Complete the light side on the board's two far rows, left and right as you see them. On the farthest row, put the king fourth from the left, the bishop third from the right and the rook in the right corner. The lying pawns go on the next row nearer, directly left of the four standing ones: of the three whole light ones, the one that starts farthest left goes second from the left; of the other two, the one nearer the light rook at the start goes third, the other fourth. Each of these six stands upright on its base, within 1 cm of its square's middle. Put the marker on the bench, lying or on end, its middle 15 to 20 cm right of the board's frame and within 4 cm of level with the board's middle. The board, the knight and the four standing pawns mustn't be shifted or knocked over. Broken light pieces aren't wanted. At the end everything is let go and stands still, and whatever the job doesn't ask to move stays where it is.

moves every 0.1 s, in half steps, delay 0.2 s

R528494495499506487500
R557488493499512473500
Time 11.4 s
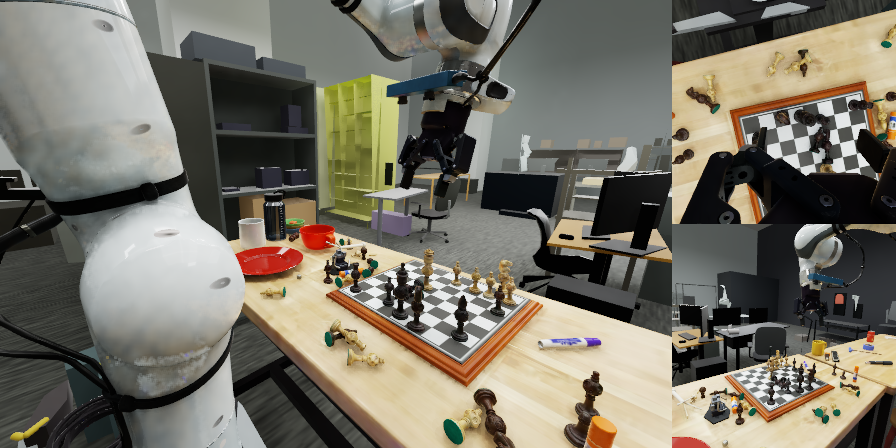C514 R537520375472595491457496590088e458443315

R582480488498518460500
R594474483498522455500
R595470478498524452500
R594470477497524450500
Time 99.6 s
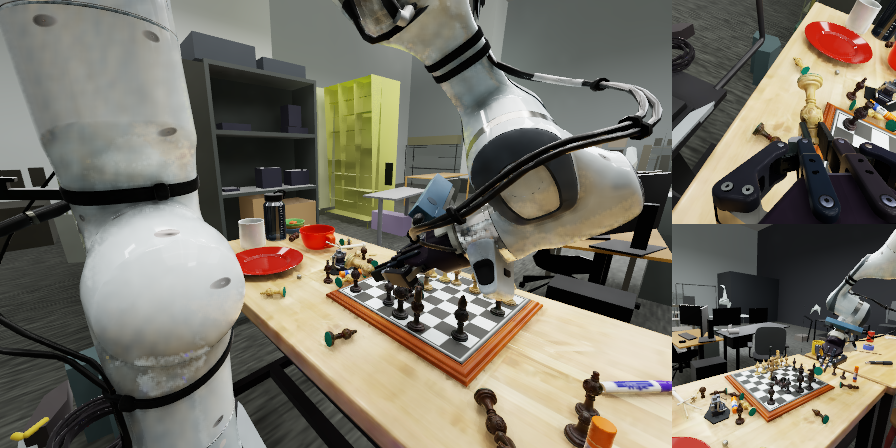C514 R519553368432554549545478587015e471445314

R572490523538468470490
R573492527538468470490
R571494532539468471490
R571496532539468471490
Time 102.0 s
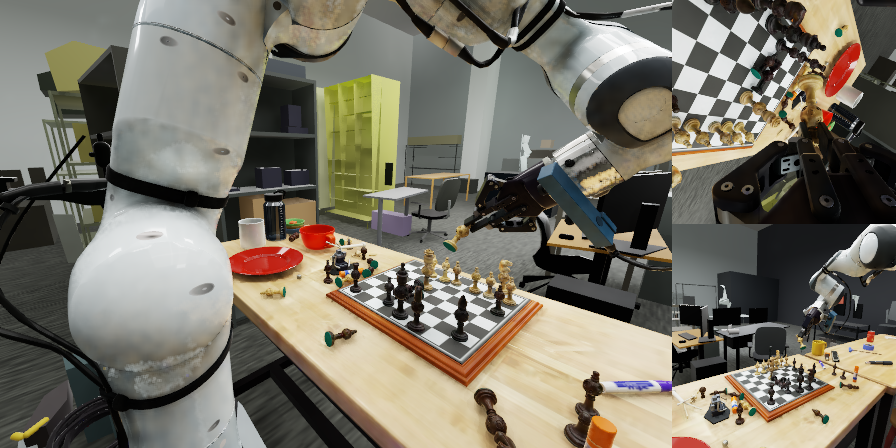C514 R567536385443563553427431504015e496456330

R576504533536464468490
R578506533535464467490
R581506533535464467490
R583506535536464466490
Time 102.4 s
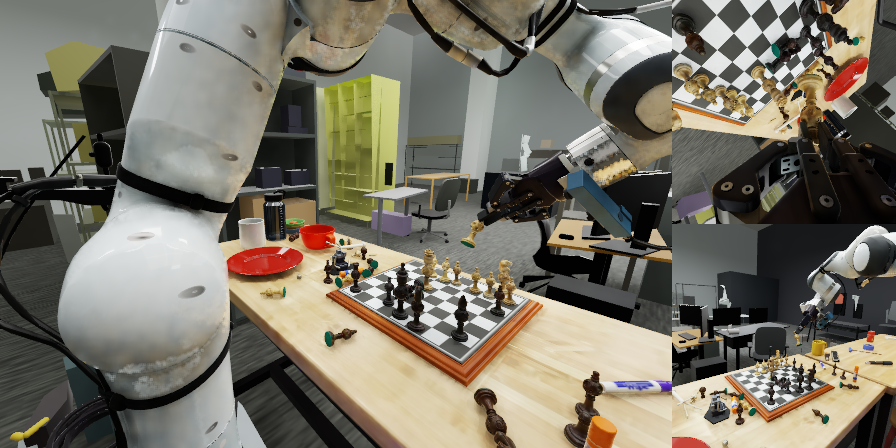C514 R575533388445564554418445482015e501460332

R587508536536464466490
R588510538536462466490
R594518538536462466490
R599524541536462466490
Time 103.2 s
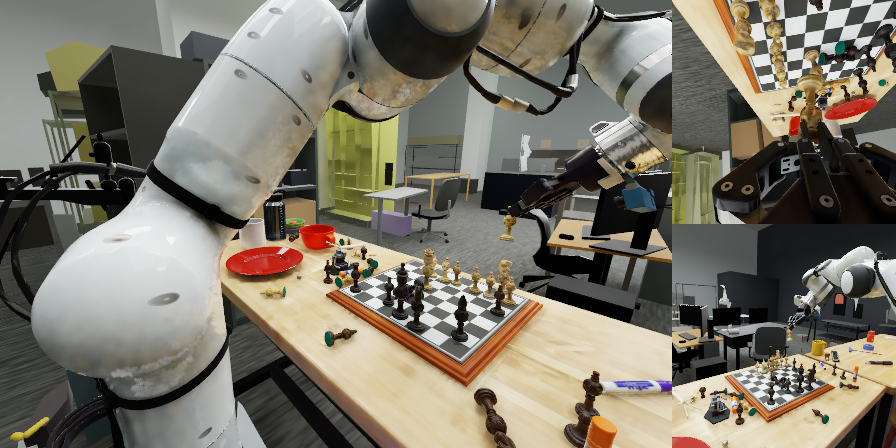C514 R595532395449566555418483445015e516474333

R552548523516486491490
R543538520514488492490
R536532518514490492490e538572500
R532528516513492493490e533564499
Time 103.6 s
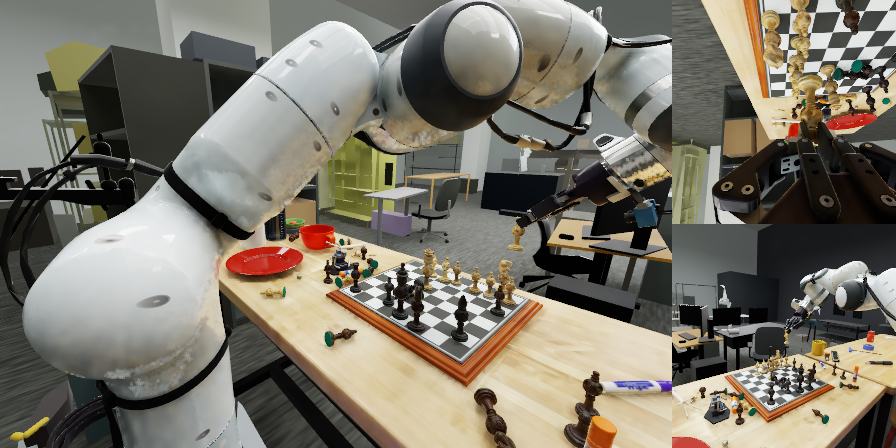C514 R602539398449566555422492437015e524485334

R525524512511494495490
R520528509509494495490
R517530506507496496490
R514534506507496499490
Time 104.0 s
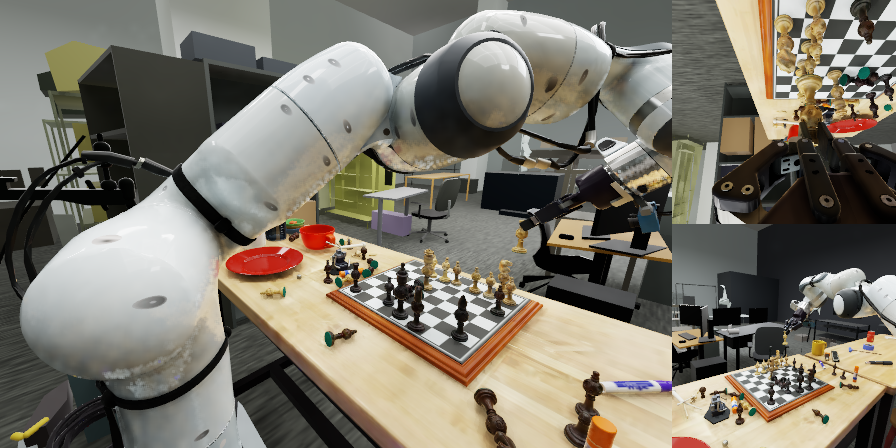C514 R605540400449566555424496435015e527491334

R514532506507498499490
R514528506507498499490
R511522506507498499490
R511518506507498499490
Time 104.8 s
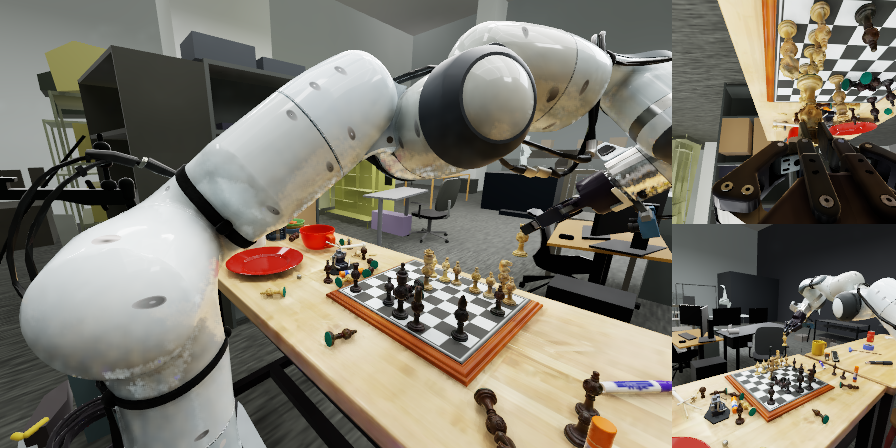C514 R606543400449566555425497434015e528494334

R504508502
hold
R500494500
R499494501
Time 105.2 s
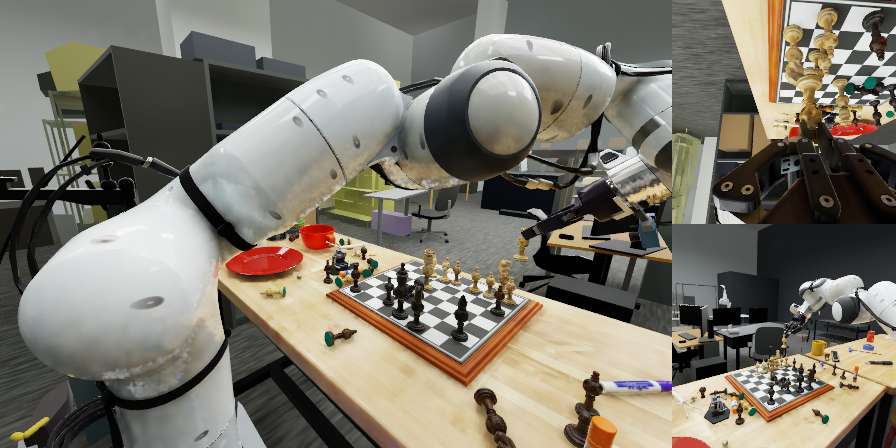C514 R607546401449565557425499434015e529496334

R497496500
hold
hold
hold
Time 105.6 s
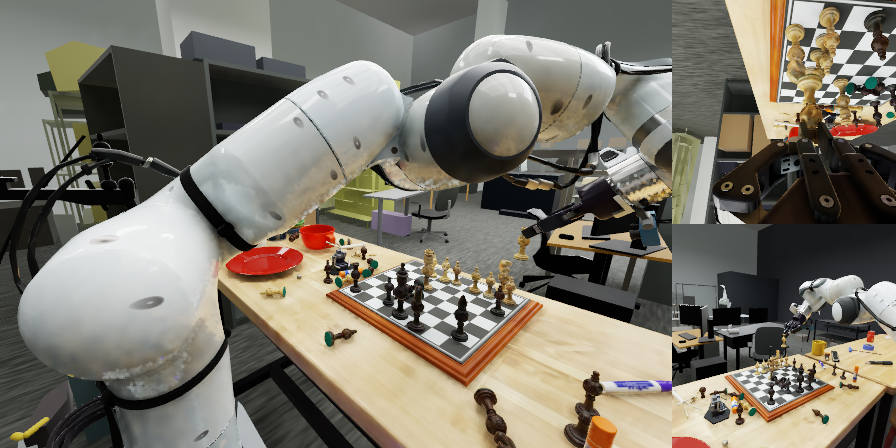C514 R608545401449565557425500433015e529497334

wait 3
R499518499
R499536499
R500554500499502499490
R501566501e491488511
R504572504499500493490
R504574504500500492490
R504572504499500493490
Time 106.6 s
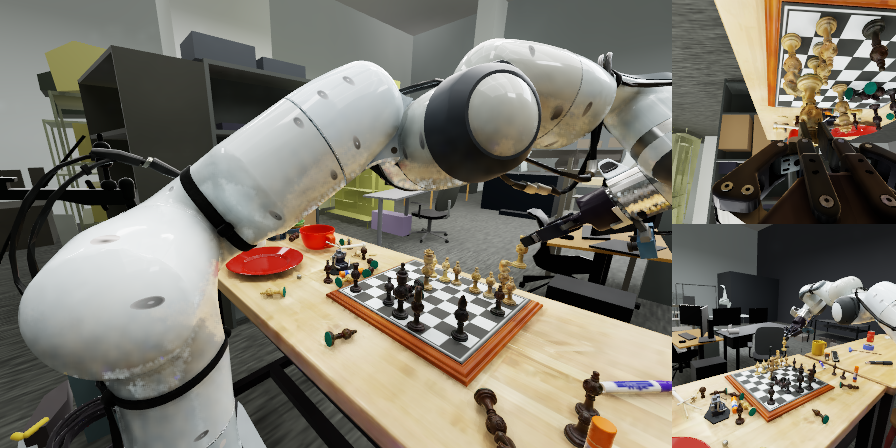C514 R607551400448564557425498434015e529497334

R504572504499500493490
R504556502497500494490
R506552503496500493490
R506546503496498493490
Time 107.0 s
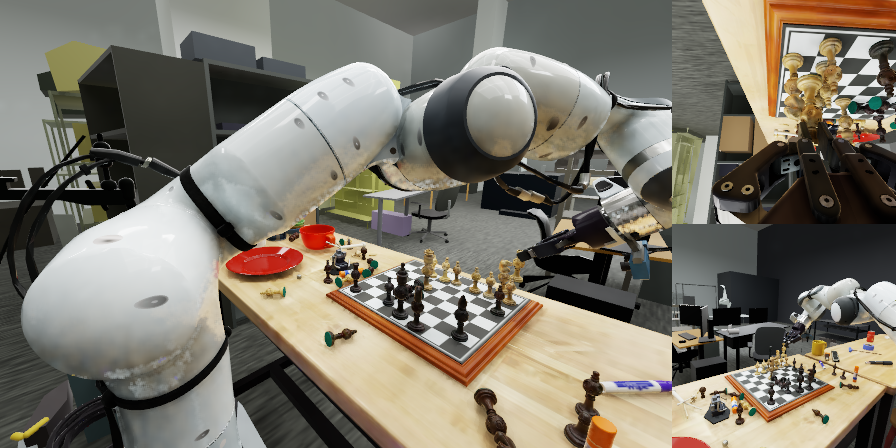C514 R607560400449563558425499434015e529497335

R507544504497498491490
R506542503497498491490
R507542502497498491490
R507538502496500493490
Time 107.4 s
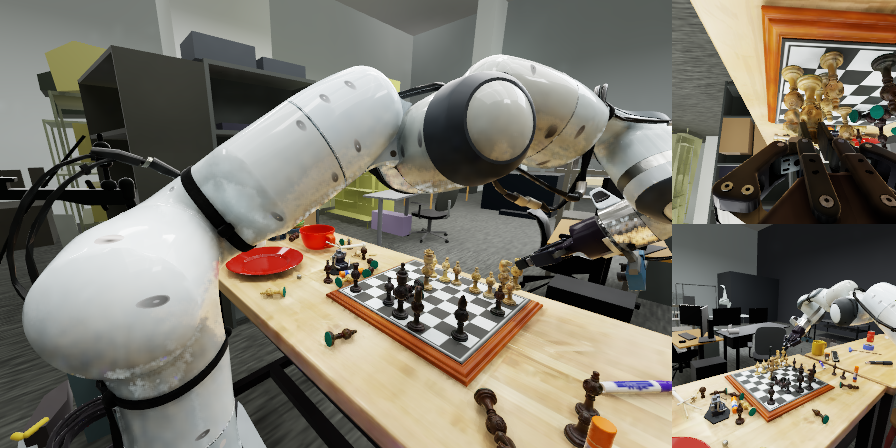C514 R607564401449563558425499434015e529498336

R507538502496500493490
R507532502496498493490
R506530503497498494490
R504528504497498494490
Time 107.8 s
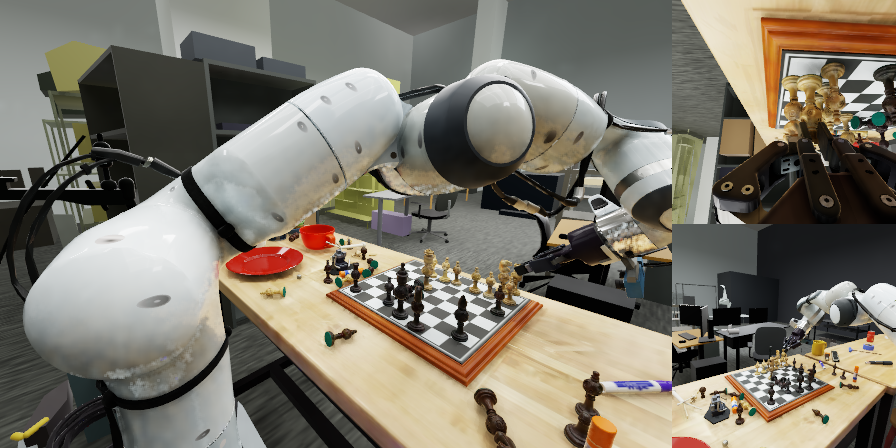C514 R607567400449563558424499435015e529498336

R504524504496498493490
R507520504496498493490
R507518504497498491490
R506518503497498491490
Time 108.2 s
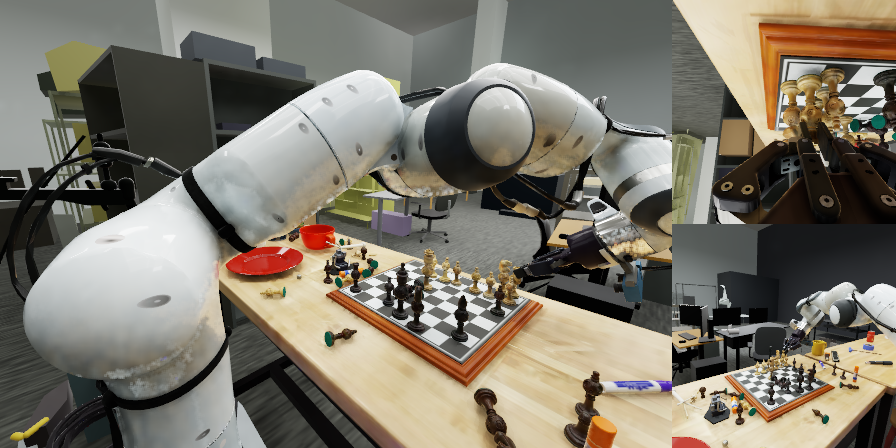C514 R606569400449563558425499434015e530499336

R507518502496498493490
R504514502497498494490
R503510500
R501506499
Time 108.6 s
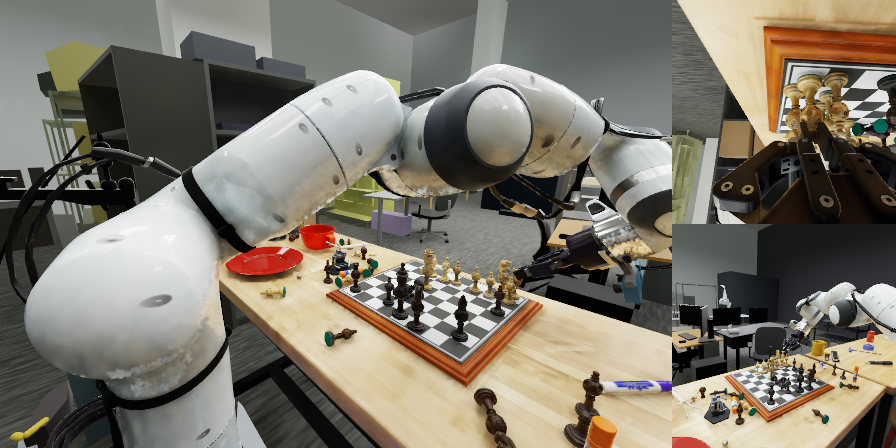C514 R607571401450564558425500434015e529499337

hold
R500502497
R500502497
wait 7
R499502499499502501514
R499502499499502501512
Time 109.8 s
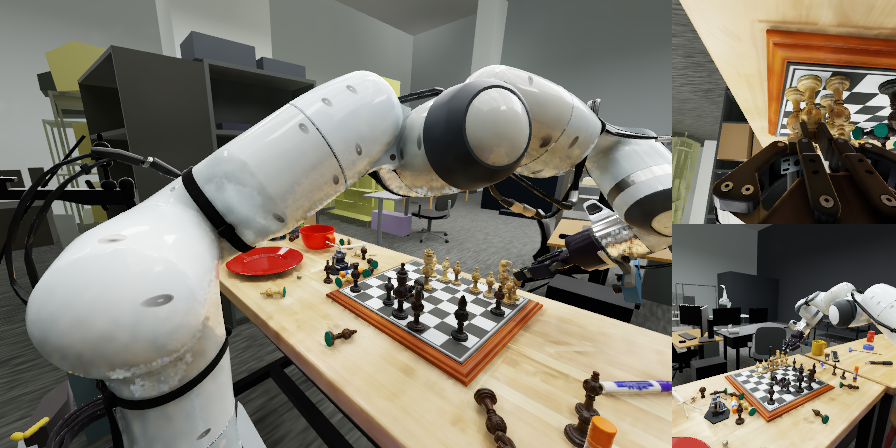C514 R607571401450565557425501434015e529499337

R499502499499502501512
R497494506
R498488507
R500486508
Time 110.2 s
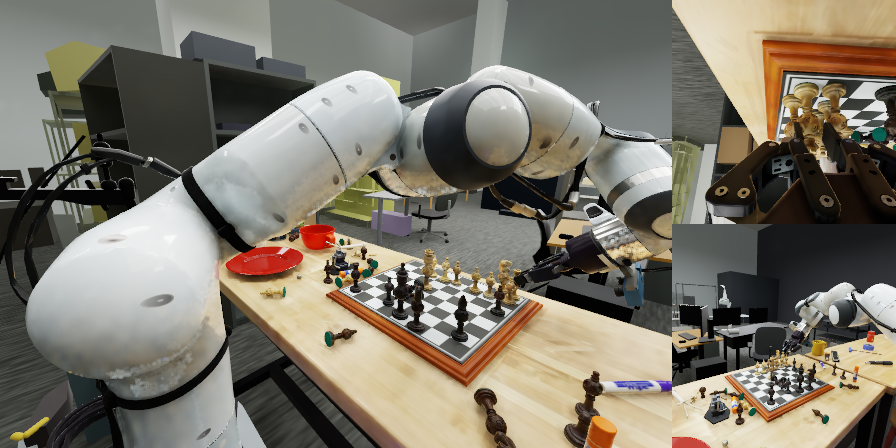C514 R607573400451567556425500434027e529499337

R498486507
R500488506
R500490506
R498494504
R498496504
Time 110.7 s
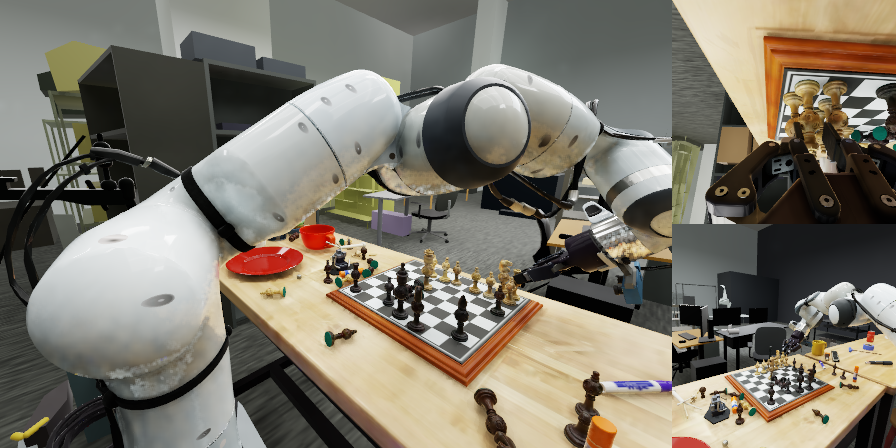C514 R607572400451567556425500434027e529499337

R498498504
hold
hold
hold
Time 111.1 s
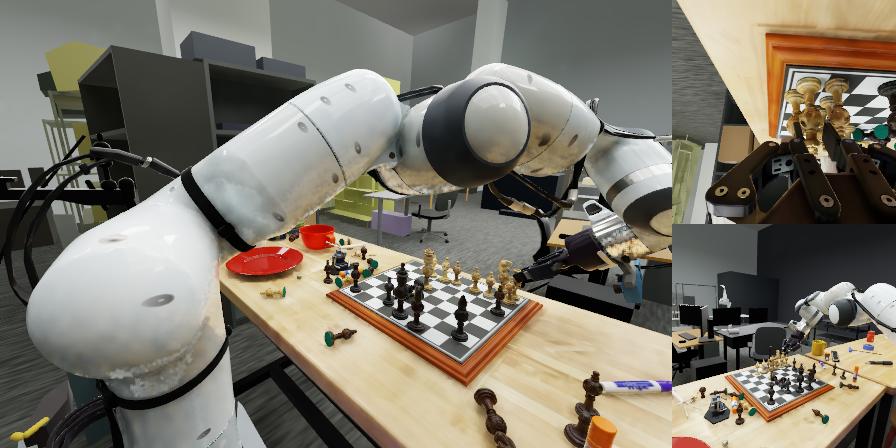C514 R607572401451566557425501434027e529498337

hold
hold
hold
hold
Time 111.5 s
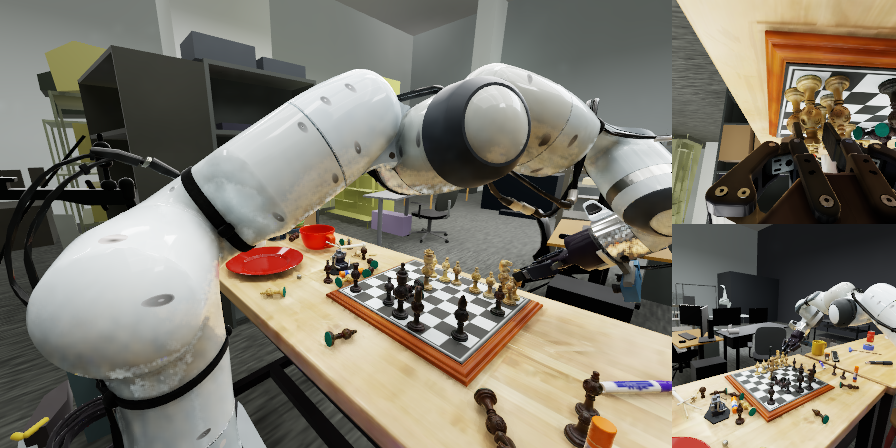C514 R607571401450566557425500434027e529498337

R506490492
R510480488
R513460482
R515440478
R487436493
R459438509
R431442524
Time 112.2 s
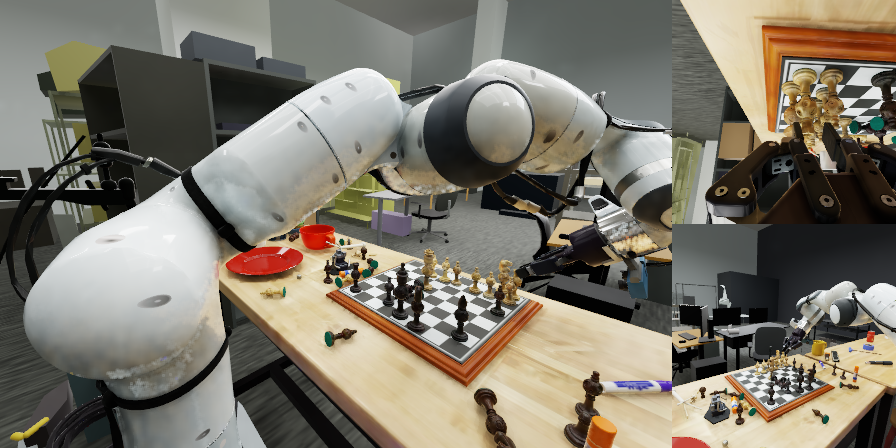C514 R607568399450565557425500434027e529498336

R430456525
R423466526494502497500
R417474526492502497500
R409478526489504497500
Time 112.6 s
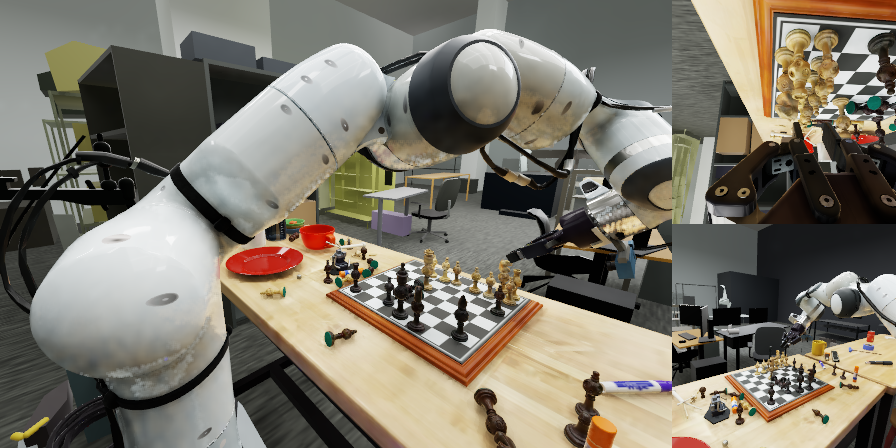C514 R601559403448564557425499434027e524489338

R422482519489504497500
R417484518477506497500
R415484515468508498500
R418486515463510499500
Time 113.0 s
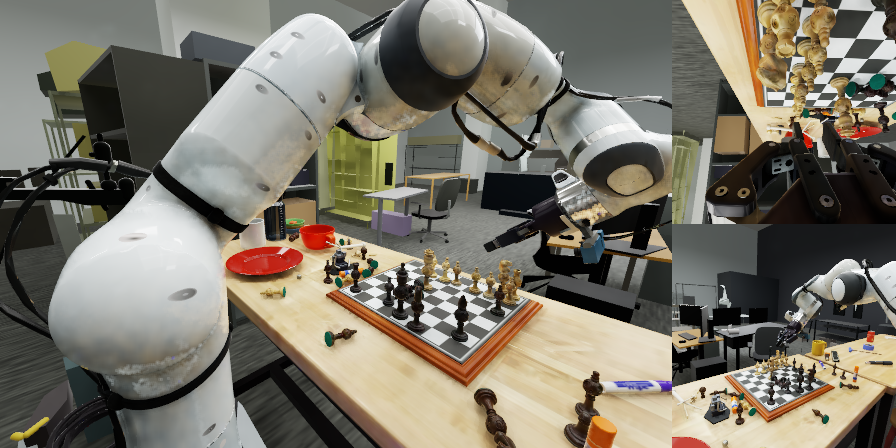C514 R590555409448564556425496434027e516478341

R412484520456512500500
R409484520452512499500
R432490509459510497500
R433490511458512496500
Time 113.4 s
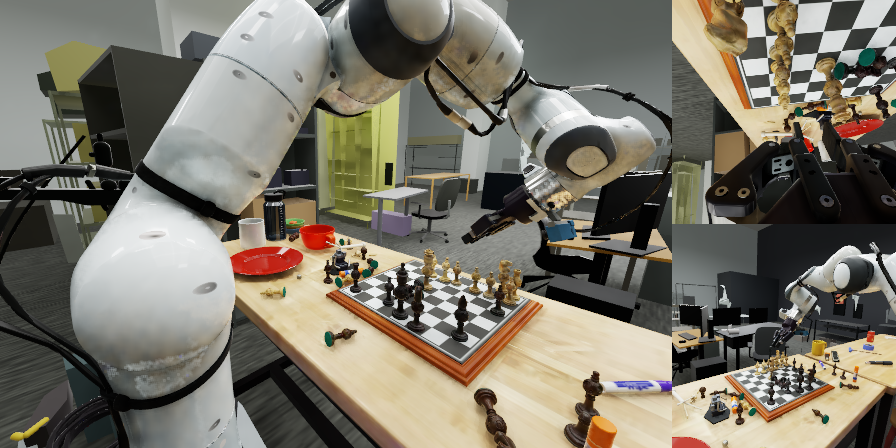C514 R579552414447571547422483439027e508470343

R433490511452514496500
R427490514446518496500
R423488521444518496500
R423488523444518493505
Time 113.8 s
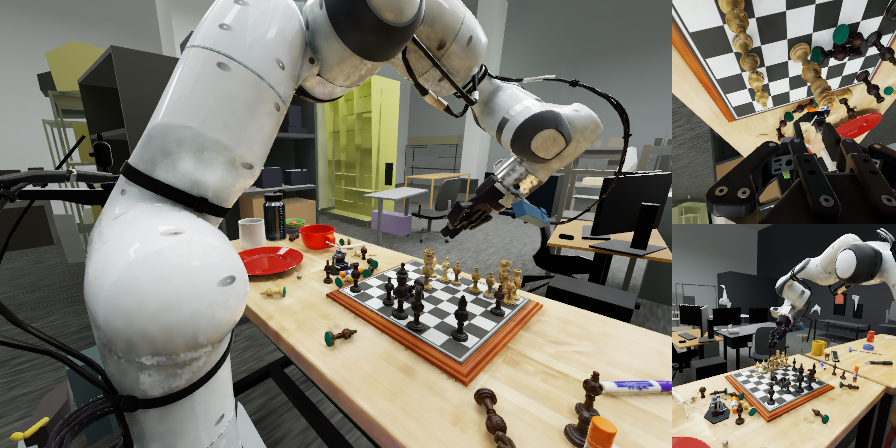C514 R567550418447577535420468449027e500465346

R426492521442518491505
R430496517444518490506
R432498515444518490500
R432500512444518490500
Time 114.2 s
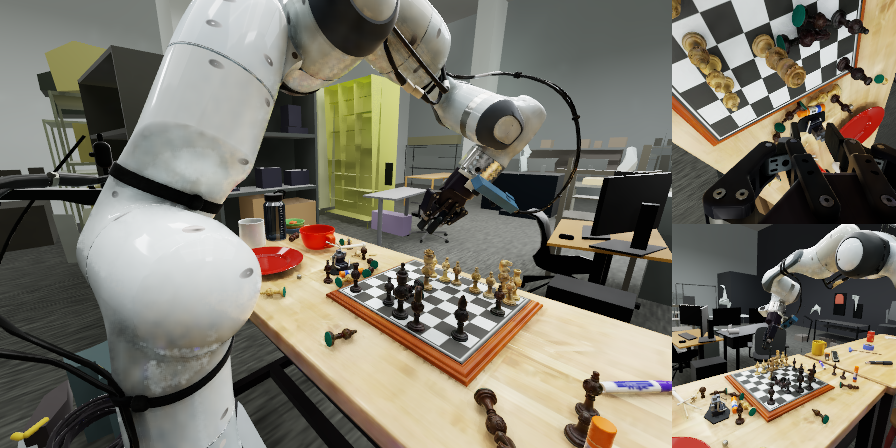C514 R556549423448583520417456465032e494463349

R435502512442518489500
R437506515442518486500
R441510520442518486500
R447520523442518483500
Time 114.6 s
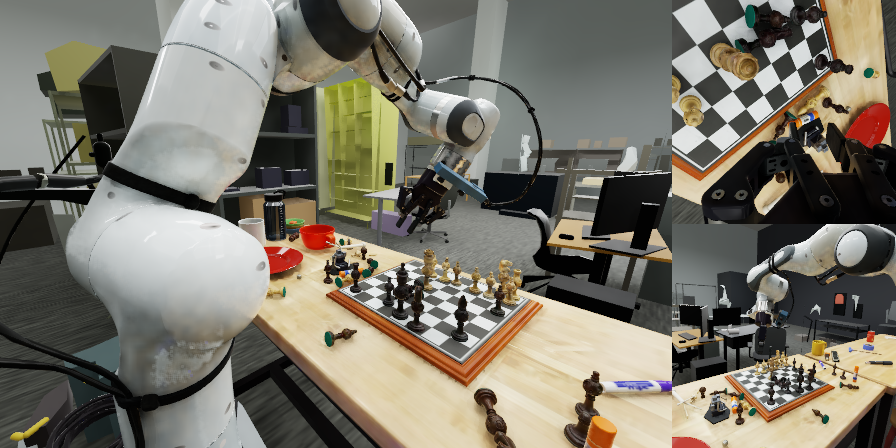C514 R542550427450586500414450489034e489462354

R451530527444518482500e496538554
R455546529443516480500e500550564
R457556530443516480500
R461564531444514479500
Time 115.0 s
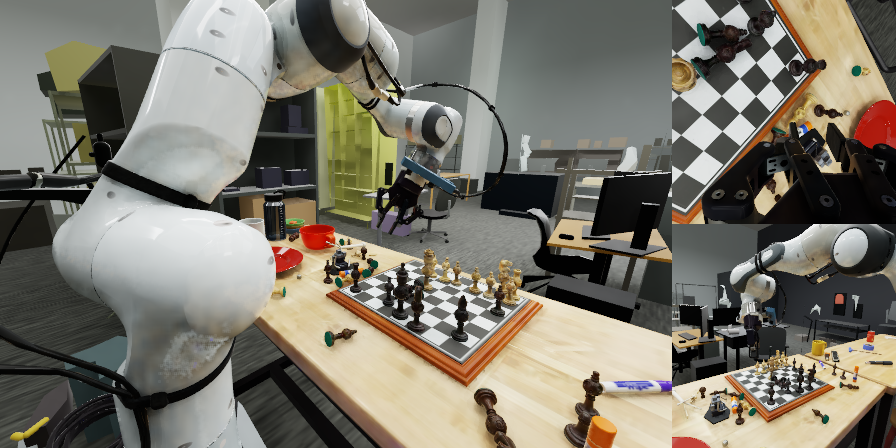C514 R531551430452586484413452509034e486464358

R462570533447514476500
R478558526458508479500
R481554524465506481500
R488548519472504482500
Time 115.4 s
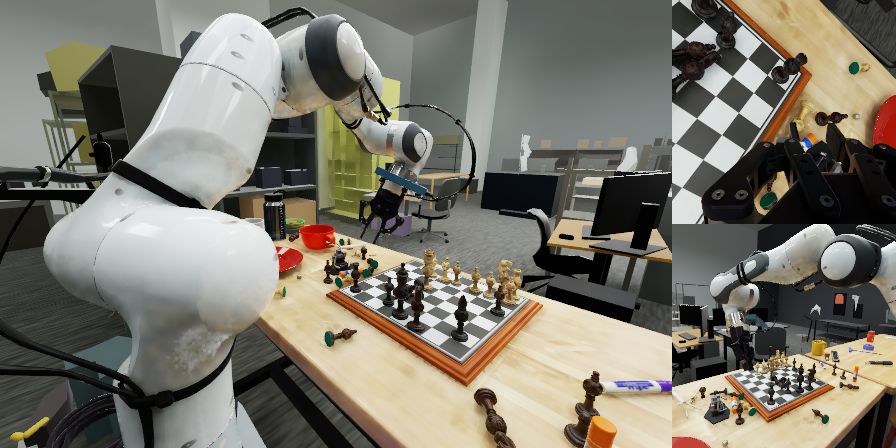C514 R520561434454581464412464531034e484471367

R491542517475504482500
R493538515479502484500
R494532514481500485500
R498526513485498487500
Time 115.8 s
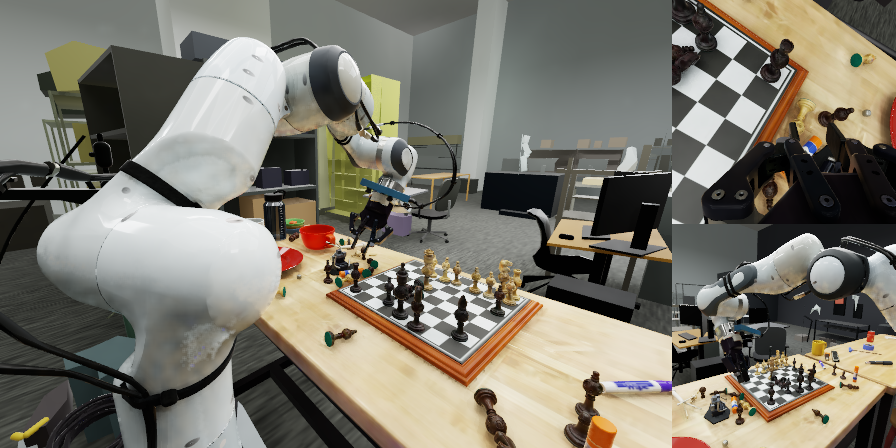C514 R514569437455578456412472539034e484478373

R503520511486496488500
R508512509489496488500
R511510503492496488500
R513512502495494489500
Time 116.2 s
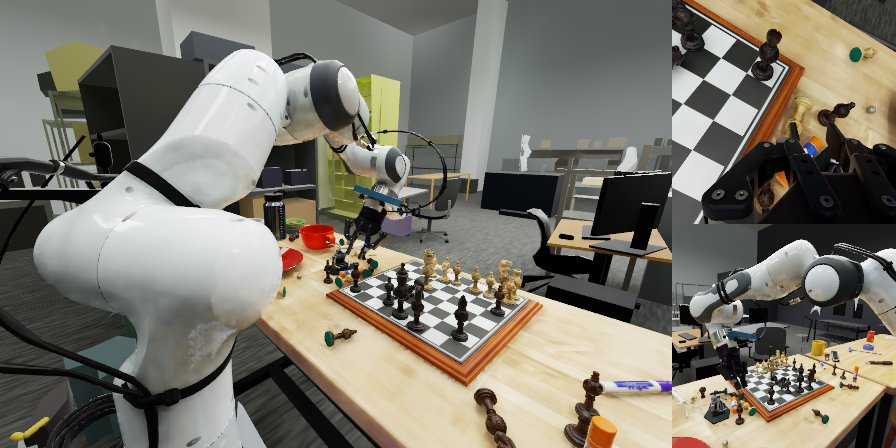C514 R511573438456576452413476542034e483481376

R511514497496494490500
R510518496497494491500
R510518496497494491500
R511516497497494491500
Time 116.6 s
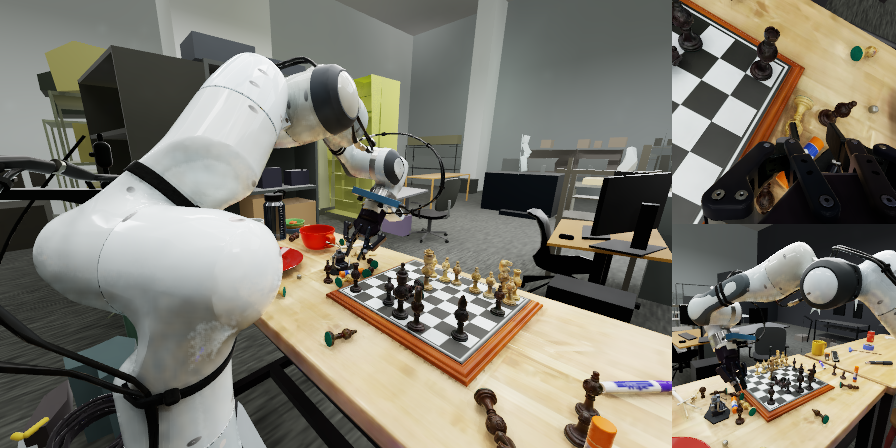C514 R510574438456575451412477543034e483482377

R511512500499494490500
R511510500499494490500
R513508502499494490500
R513508502499494490500
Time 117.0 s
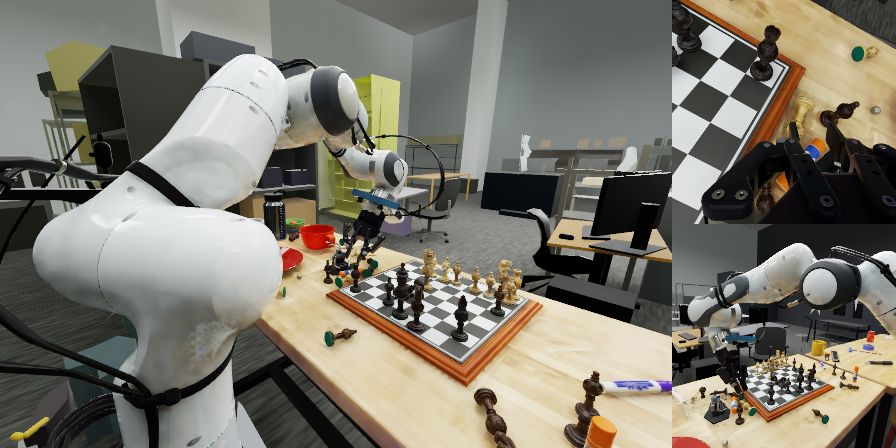C514 R510575437456575450413478543034e483483377

R510508502500496492500
R506506503500498494500
R504504502
hold
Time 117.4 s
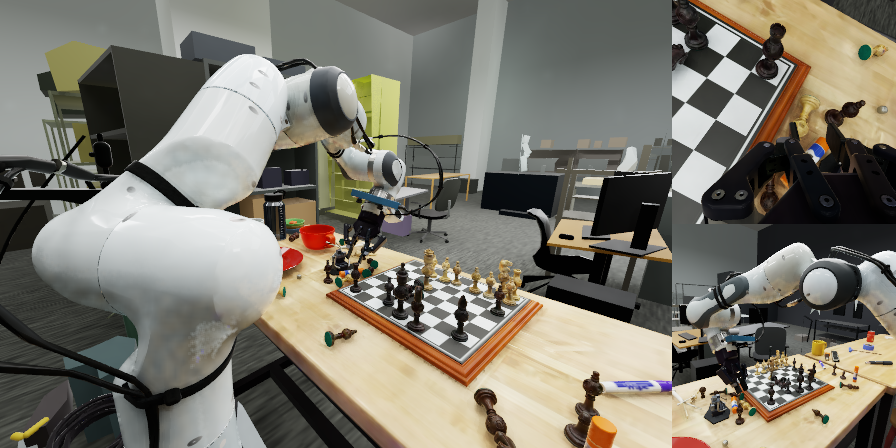C514 R511576437459576449411480541034e482483378

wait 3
R495520491497498503500
R490534487496498504500
R489536486496498504500
R489540486496496504500
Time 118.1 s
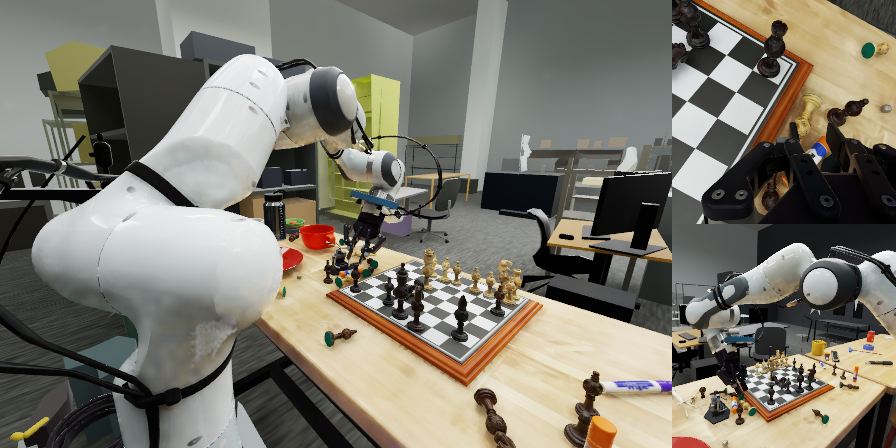C514 R512577437461576448411482541034e482483378

R490534487497496503500
R490530490498496504500
R493518493
R493514493
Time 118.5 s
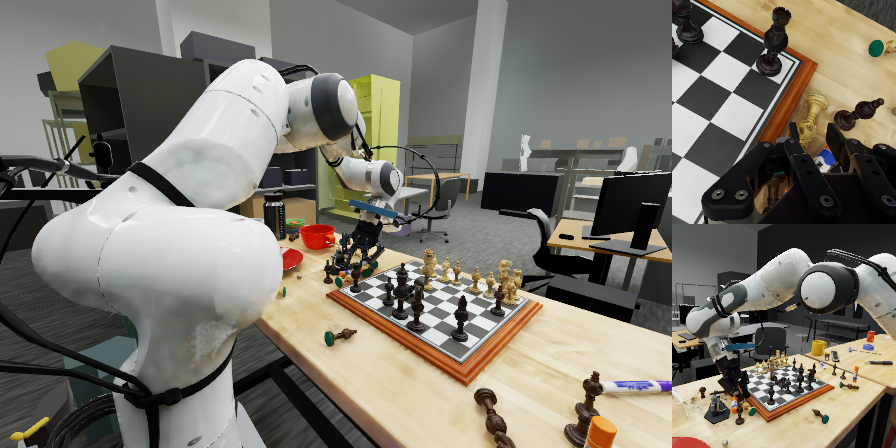C514 R510583435460574446411482541034e482485379

R493512493
R495514491
R495512491
R492510491
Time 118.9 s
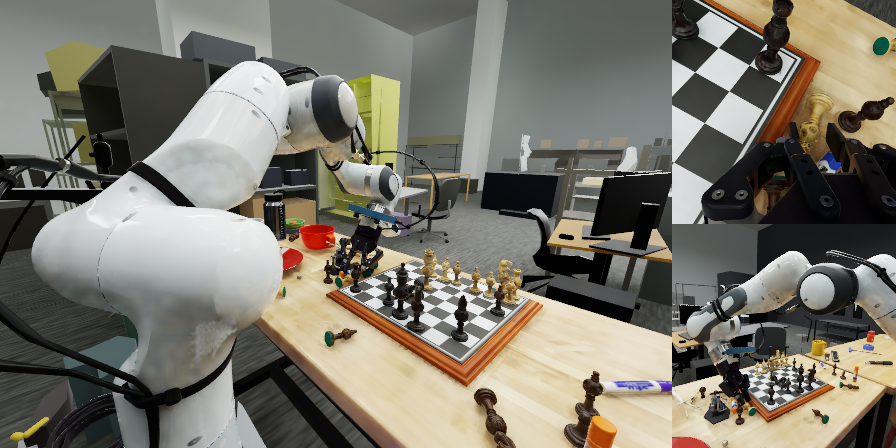C514 R509586434460573445411482541034e482485379

R492510491
R493506493
R494500494
R497498494
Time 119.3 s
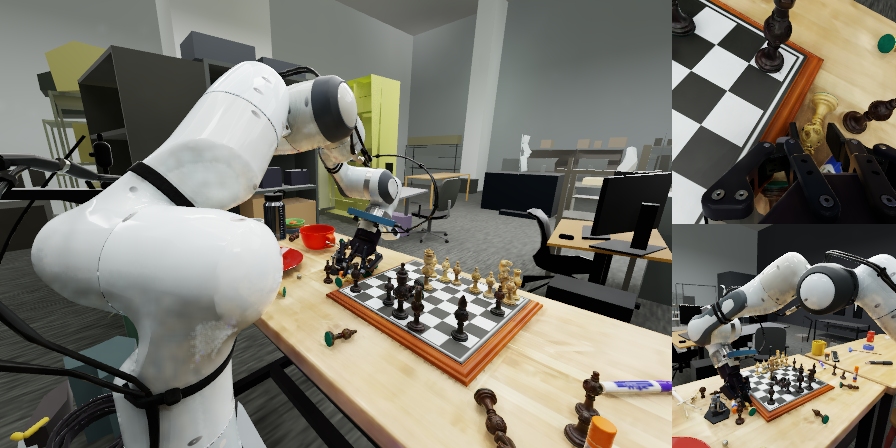C514 R508588433460573445411482542034e482485379

R499496496
R499496496
R499496496
R499496496
R499496496
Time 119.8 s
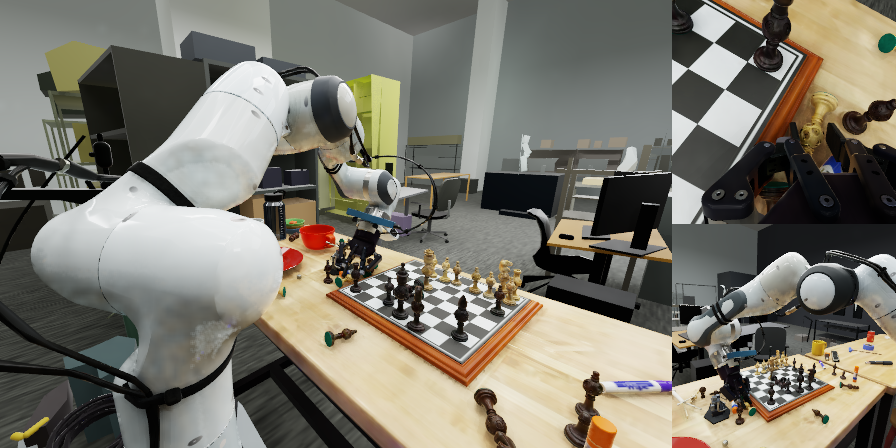C514 R508589433460573445411481541034e482485379

R499496496
R499496496
R499496496
hold
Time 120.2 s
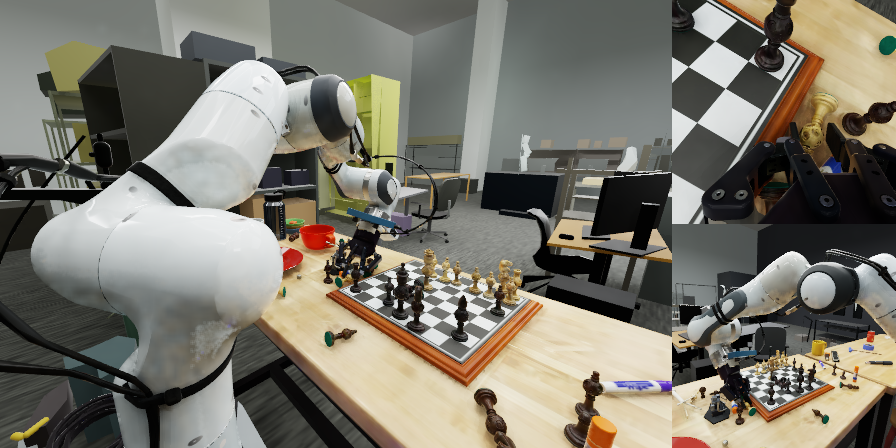C514 R508589433460573445410480540034e482485379

hold
hold
R501500501500500500466
R501500501500500500466
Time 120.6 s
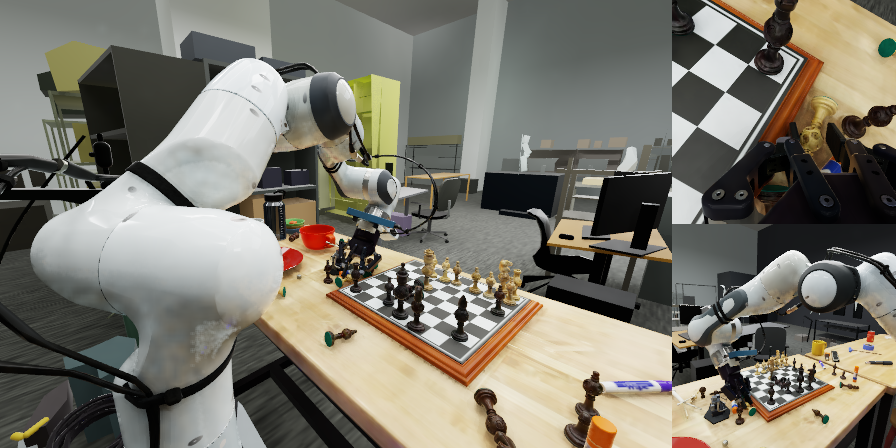C514 R508588432460573445410480540034e482484379

R501500501500500500470
R498500504500500500476
R498500504500500500476
R498500504500500500476
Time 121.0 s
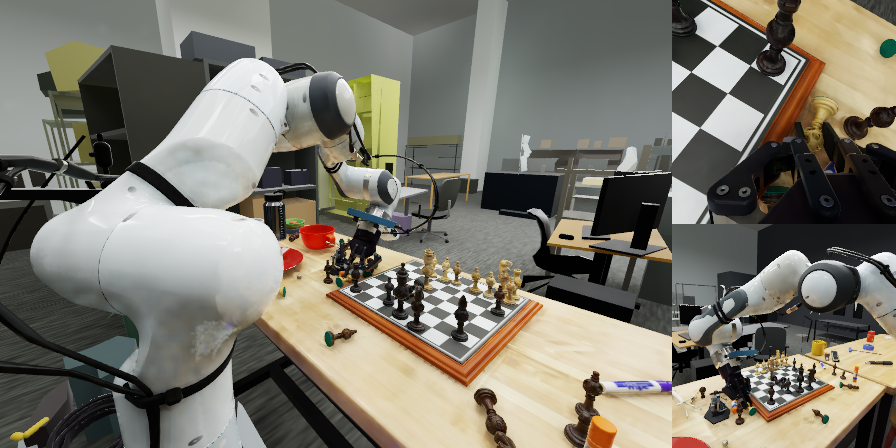C514 R508588432460573445410481540024e481484379

R498500504
R498500504
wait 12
R500490500
R500480500
R503456500
R506434497
R540404487492508488490
R574382477486516477490
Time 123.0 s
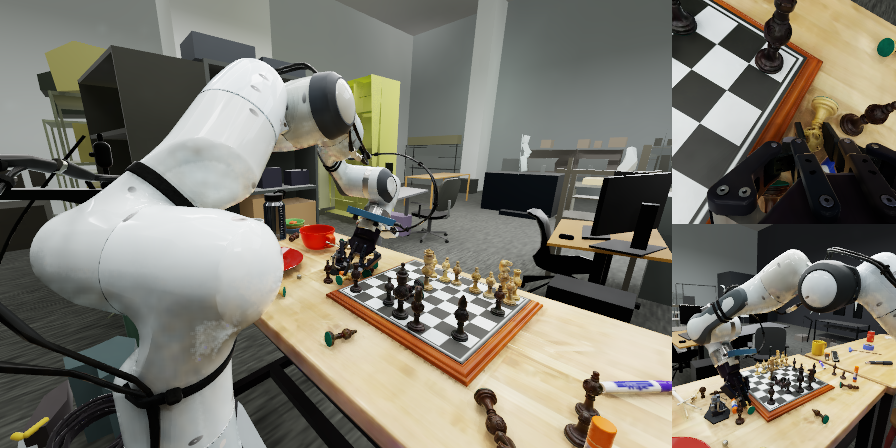C514 R508586433460574446410480539024e481484379

R591388471480522467490
R593402470477524461490
R581426472477526458490
R576442475477528456490
